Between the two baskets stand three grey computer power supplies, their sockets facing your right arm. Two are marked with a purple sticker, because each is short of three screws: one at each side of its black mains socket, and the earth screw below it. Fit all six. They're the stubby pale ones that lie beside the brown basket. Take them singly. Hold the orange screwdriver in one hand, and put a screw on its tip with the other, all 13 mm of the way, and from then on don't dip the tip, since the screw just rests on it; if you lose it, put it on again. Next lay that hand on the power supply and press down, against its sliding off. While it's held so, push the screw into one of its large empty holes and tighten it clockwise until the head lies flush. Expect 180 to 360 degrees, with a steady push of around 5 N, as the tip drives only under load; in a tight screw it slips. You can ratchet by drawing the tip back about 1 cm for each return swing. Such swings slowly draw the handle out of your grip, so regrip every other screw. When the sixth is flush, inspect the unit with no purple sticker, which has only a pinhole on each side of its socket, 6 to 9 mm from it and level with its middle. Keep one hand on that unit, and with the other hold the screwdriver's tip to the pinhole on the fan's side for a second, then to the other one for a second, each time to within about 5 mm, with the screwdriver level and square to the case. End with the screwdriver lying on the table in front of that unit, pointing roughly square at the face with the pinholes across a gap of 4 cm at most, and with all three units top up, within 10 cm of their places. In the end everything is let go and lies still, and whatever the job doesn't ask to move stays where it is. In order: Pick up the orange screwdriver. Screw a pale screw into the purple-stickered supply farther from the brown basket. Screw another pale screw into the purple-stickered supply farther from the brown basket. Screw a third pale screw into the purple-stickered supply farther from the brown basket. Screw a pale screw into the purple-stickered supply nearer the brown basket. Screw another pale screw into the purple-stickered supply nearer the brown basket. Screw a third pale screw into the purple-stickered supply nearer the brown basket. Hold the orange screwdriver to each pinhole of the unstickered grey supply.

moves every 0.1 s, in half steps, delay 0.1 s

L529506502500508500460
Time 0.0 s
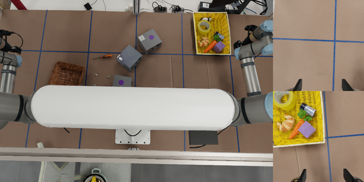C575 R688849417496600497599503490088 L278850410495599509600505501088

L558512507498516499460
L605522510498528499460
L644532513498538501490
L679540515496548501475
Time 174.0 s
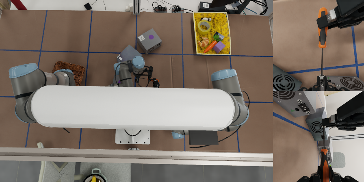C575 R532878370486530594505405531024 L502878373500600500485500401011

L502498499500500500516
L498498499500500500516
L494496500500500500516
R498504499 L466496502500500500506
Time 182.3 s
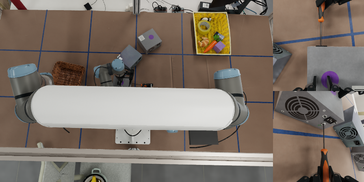C575 R520897364482566573510427568024 L470883370500600500484500401027

R478498504535502494490 L497504497
R480500503511502497490 L497504497
R485500502494500500490 L497504497
R490500499474500503490 L497504497
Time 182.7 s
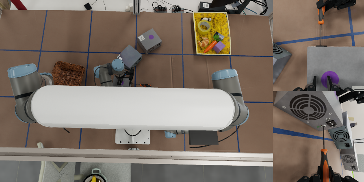C575 R518896364484552584508416554024 L470883370500600500484500401027

R494500498458500507490 L497504497
R495496494441500510490 L497504497
R495494490425500513490 L497504497
R495492490421500514490 L497504497
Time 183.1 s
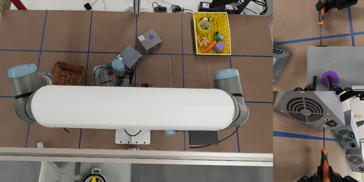C575 R518897364483564575509425566024 L470883370500600500484500401027

R494490492418500516490 L497504497
R494490492421500514490 L497504497
R493490494423500515490 L497504497
R493490494423500515490 L497504497
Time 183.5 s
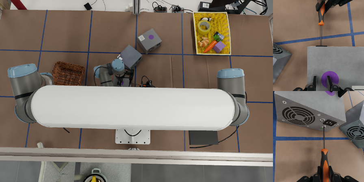C575 R517897363479586546513456589024 L470883370500600500484500401027

R493490496423500513490 L497504497
R492488498423500513490 L497504497
R494490498425500513490 L497504497
R494490498425500513490 L497504497
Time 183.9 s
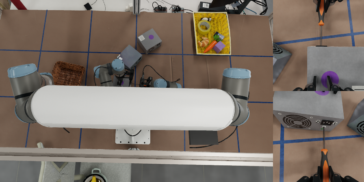C575 R517897363475595521515483597024 L470883370500600500484500401027

R494490498425500515490 L497504497
R494490500425500515490 L497504497
R494490500425500515490 L497504497
R496490501425500515490 L497504497
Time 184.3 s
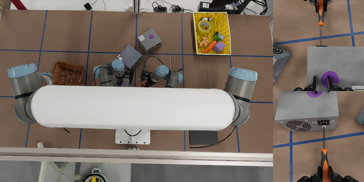C575 R517897363469594487515519597024 L470883370500600500484500401027

R496490501425500513490 L497504497
R496490501423500513490 L497504497
R496490501423500513490 L497504497
R496492499430500513490 L497504497
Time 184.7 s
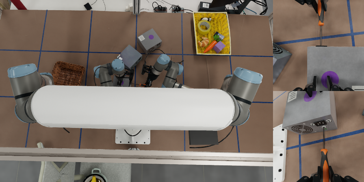C575 R517897362465585461514546588024 L470883370500600500484500401027

R496494499434500512490 L497504497
R496496499458500508490 L497504497
R496500499478500504490 L497504497
R496500501491498502490 L497504497
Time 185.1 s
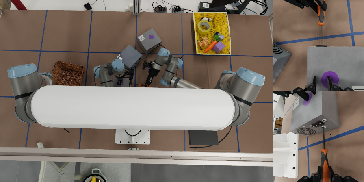C575 R517897362461570441511568573024 L470883370500600500484500401027

R496500501 L497504497
R496500501 L497504497
R496498501 L497504497
R496498501 L497504497
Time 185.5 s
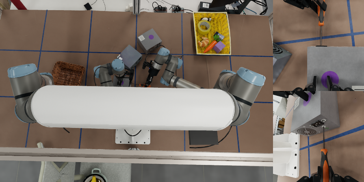C575 R517897362461569439511569571024 L470883370500600500484500401027

R496496501 L497504497
R496496501 L497504497
R496496499 L497504497
R496496499 L497504497
R496496501 L497504497
R496496501 L497504497
R496496501 L497504497
R496496501 L497504497
R509498498504500499490 L497504497
R520498497509500498490 L497504497
R521498500526500495490 L497504497
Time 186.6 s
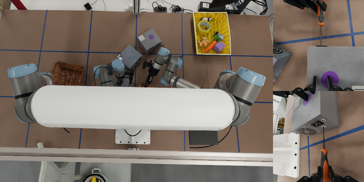C575 R517897362462569439511569572024 L470883370500600500484500401027

R519498499544500492490 L497504497
R514494502570500489490 L497504497
R509490505589500487490 L497504497
R507488506598502485490 L497504497
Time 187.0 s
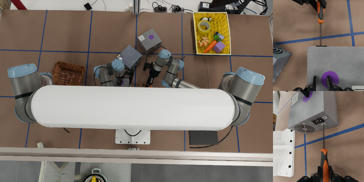C575 R519897362464580452513556582024 L470883370500600500484500401027

R505488506601502484490 L497504497
R503488505598502485490 L497504497
R501490502596500485490 L497504497
R501490502596500485490 L497504497
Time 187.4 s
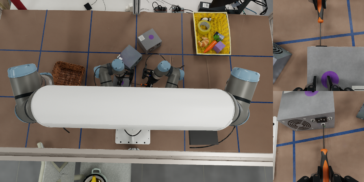C575 R519897363470595488515517597024 L470883370500600500484500401027

R500490500596500485490 L497504497
R501490498596500486490 L497504497
R501490496596500486490 L497504497
R501490496596500486490 L497504497
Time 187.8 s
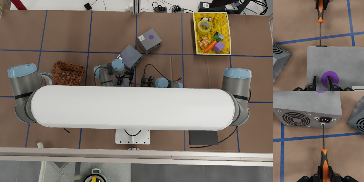C575 R520897363477592532515471595024 L470883370500600500484500401027

R500490494596500486490 L497504497
R500492494596500486490 L497504497
R502494494594500484490 L497504497
R499496496587500486490 L497504497
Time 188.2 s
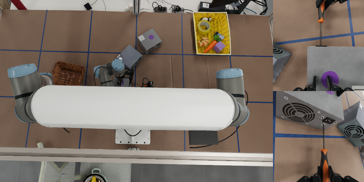C575 R520896363481576562513440579023 L470883370500600500484500401027

R495498496581500486490 L497504497
R485498500559500490490 L497504497
R478500504537500494490 L497504497
R480500503513500498490 L497504497
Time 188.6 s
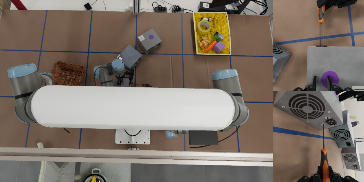C575 R519896364485553583509417555023 L470883370500600500484500401027

R485500502494500500490 L497504497
R490500499476500503490 L497504497
R494500498461500505490 L497504497
R495496494445500509490 L497504497
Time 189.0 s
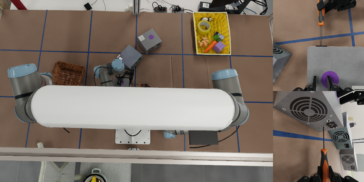C575 R517896364485553584508416554023 L470883370500600500484500401027

R496494493430500511490 L497504497
R494492492425500513490 L497504497
R494492492425500513490 L497504497
R494492492425500513490 L497504497
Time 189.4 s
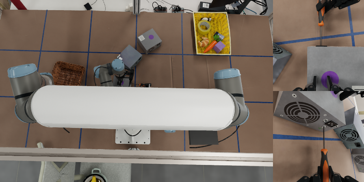C575 R517897364482574564512436576023 L470883370500600500484500401027

R493490494427500514490 L497504497
R493490496427500514490 L497504497
R493490496429500515490 L497504497
R492490498430500513490 L497504497
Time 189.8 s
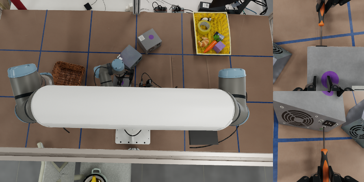C575 R517897363479588542514460590024 L470883370500600500484500401027

R492490498430500513490 L497504497
R494490498430500513490 L497504497
R494490498430500513490 L497504497
R494490498429500515490 L497504497
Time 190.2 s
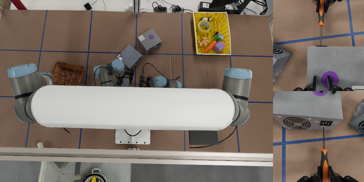C575 R517897363474596511516492598023 L470883370500600500484500401027

R494490500429500515490 L497504497
R494492500429500515490 L497504497
R494492500430500513490 L497504497
R496492501430500513490 L497504497
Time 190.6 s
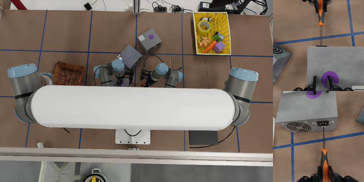C575 R517897363470594486515519597023 L470883370500600500484500401027

R496490501430500513490 L497504497
R496490501430500513490 L497504497
R496490501430500513490 L497504497
R496492501434500512490 L497504497
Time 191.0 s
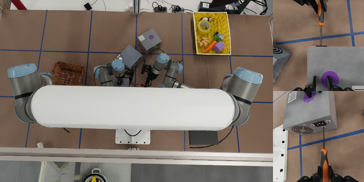C575 R517896362465585460514547587023 L470883370500600500484500401027

R496494501438500511490 L497504497
R496496501460500509490 L497504497
R496498501480500505490 L497504497
R496498501491500502490 L497504497
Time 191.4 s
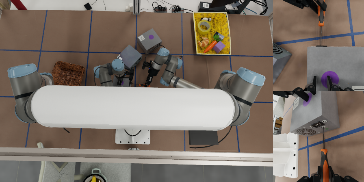C575 R517896362462571440512568573023 L470883370500600500484500401027

R496498501 L497504497
R496498501 L497504497
R496498501 L497504497
R496498501 L497504497
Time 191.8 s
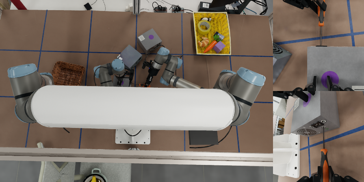C575 R517896362462569438512570571023 L470883370500600500484500401027

R496498501 L497504497
R496498501 L497504497
R496498501 L497504497
R496498501 L497504497
R496498501 L497504497
R496498501 L497504497
R496498501 L497504497
R496498501 L497504497
R518498497 L499498498
R540498493 L498494499
R557494492 L502480509500502500500
R569492491502500501490 L505464518500504500500
R561472499507504498490 L522458561500516500500
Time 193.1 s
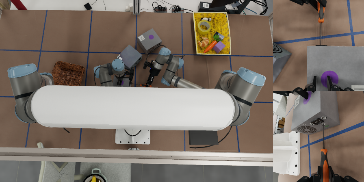C575 R521896361462569439511570571023 L470883370500600500483500401027

R550452506512508495490 L537454601500526500500
R537414523524518488490 L555472652500540500500
R525380536534526485490 L566490693500550500500
R521384544539530482490 L571498711500556500500
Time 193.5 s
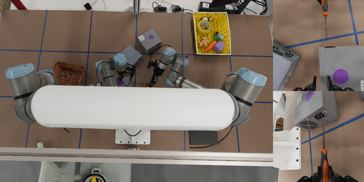C575 R526891362461573443515566574023 L474879381500600500474500403027

R517396549541532481490 L576502716501558498500
R516428546539532482490 L573502711501556498500
R516454544537530482490 L571502704501554498500
R516474544537530482490 L563500681500548500500
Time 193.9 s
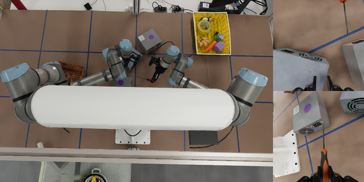C575 R528879368461584461529551581023 L482880406500600500452500412027

R516488544539530482490 L557500661500542500500
R516498544539530480490 L543500623500532500500
R517504547541532481490 L531502593500524500500
R517516547541532481490 L516506553500514500500
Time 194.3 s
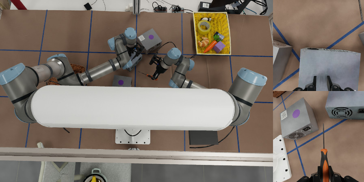C575 R530877374464591480543535583023 L489881425500600500437499422027

R517526547539530480490 L501510523501508498500
R517546547541532481490 L493514504
R517564547541532481490 L489514495
R511578547539530482490 L486514492
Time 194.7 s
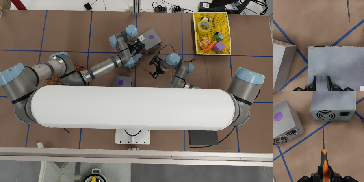C575 R532881380472596503558514580023 L490882429500600500434500425027

R505586547536526484490 L490510493
R491566545524518488490 L493506494
R475542541514510494490 L497504495
R472520531505504497490 L497504497
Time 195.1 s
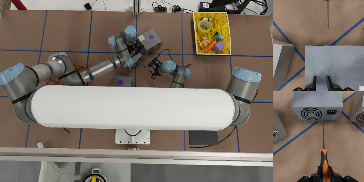C575 R533890386479596518566500575023 L489883429501600500434500425027

R475506522 L497504497
R482500511 L497504497
R491498508 L497504497
R495498503 L497504497
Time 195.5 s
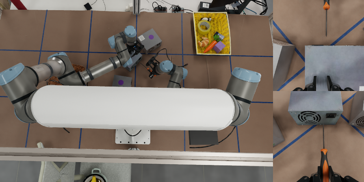C575 R530891388479596519566500575023 L489883429501600500434501425027

R498500501 L497504497
L497504497
L497504497
L497504497
L497504497
L497504497
L497504497
L497504497
L497504497
L497504497
R491500510 L497506497
R480498519 L495506494
R477498522 L495506494
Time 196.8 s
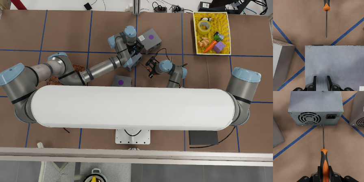C575 R529891389479596519566500575023 L489883429501600500434501425027

R477498522 L495506494
R483500516 L495506496
R486500511 L495506496
R492500506 L495506496
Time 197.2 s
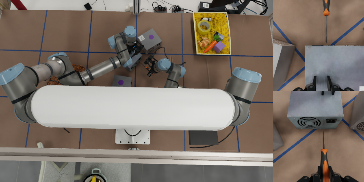C575 R526891391479596519566500575023 L489883429501600500434501425027

R494500505 L495506496
L495506496
L495506496
L495506496
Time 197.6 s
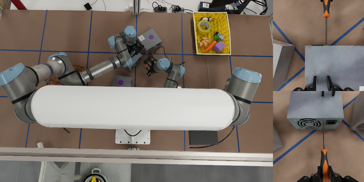C575 R526891392479596519566500575023 L489883429501600500434501425027

L495506496
L495506496
L495506496
L495506496
L495506496
L495506496
L495506496
L495506496
L495506496
L495506496
L495506496
L495506496
L495506496
L495506496
L495506496
L495506496
L495506496
L495506496
R516498496 L495506496
R531498494 L495506496
R547498518 L495506496
R557496542 L495506496
R555496554 L495506496
R550496558 L495506496
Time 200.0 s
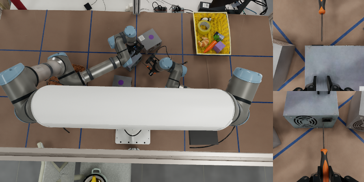C575 R530890394479596519566500575023 L489883429501600500434501425027

R528500546 L495506496
R507500533 L495506496
R496502520 L495506496
R488500513 L495506496
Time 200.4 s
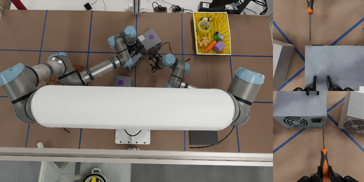C575 R534890399479596519566500575023 L489883429501600500434501425027

R490500507 L495506496
R493502504 L495506496
R497502503 L495506496
L495506496
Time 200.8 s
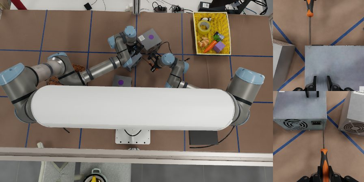C575 R533890400479596519566500575023 L489883429501600500434501425027

L495506496
L495506496
L495506496
L495506496
L495506496
L495506496
L495506496
L495506496
L495506496
L495506496
L495506496
L495506496
L495506496
L495506496
L495506496
L495506496
L495506496
L495506496
L495506496
R510504488 L495506496
R519510477 L495506496
R518534468498500499490 L495506496
R509556463497500497490 L495506496
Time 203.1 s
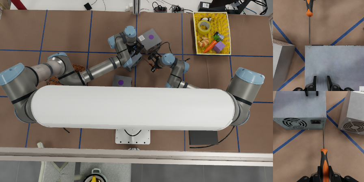C575 R534891400480596519566500575023 L489883429501600500434501425027

R499570466 L495506496
R493578469495500494490 L495506496
R492564479 L495506496
R492548485 L495506496
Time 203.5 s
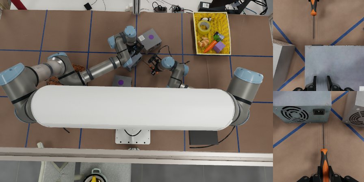C575 R535898396481597517566500575023 L489883429501600500434501425027

R494532492 L495506496
R497520497 L495506496
R498512499500500500523 L495506496
R498508499499500502523 L495506496
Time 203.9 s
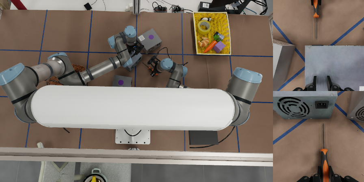C575 R534902394482597516566500575023 L489883429501600500434501425027

R498504499499500502523 L495506496
R498504499499500502523 L495506496
R500504500500500500516 L495506496
R500502500 L495506496
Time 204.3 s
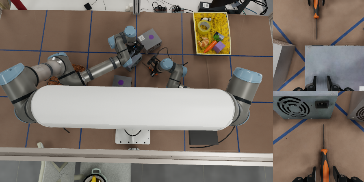C575 R534903394481597516566500575045 L489883429501600500434501425027

L495506496
L495506496
L495506496
L495506496
L495506496
L495506496
L495506496
L495506496
L495506496
R501470498 L492478500
R502442499 L487450502
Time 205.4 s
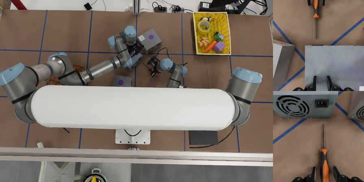C575 R534903394482597516566500575046 L489883429501600500434501425027

R514402489500500500540 L469414520499498502540
R525370485500500500540 L453380540500498500540
R538360470500500500540 L432376559500498500540
R549360460500500500540 L417380569500500500540
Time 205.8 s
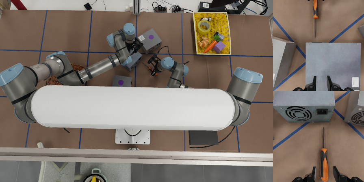C575 R535893393481597516566500575053 L486875430500600500434500425035

R546390464500502500528 L428406562500500500540
R538418470500502500514 L442430550500500500528
R528448481 L461454534500500500521
R518468489 L475470522500500500520
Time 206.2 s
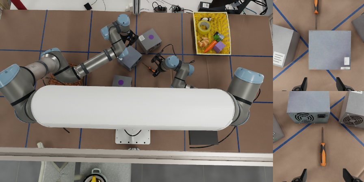C575 R540878388481597517566500575087 L477863438500600500434500425083

R512482495 L485482514500500500505
R509490498 L491488508
R506494500 L494492507
R504498501 L497494503
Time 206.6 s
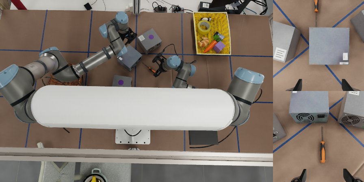C575 R541876388481597517566500575088 L476861439500600500434500425088

L497494503
L498496501
hold
hold
